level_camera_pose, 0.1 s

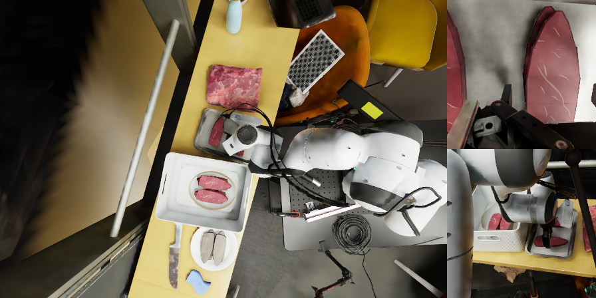R 78 1155 75, 0 100 0, 98 0 -22, 86. Camera 1175, 0 100 3, 100 0 0
R519789269500600500598500478086

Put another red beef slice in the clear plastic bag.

R520789268500600500597500477044
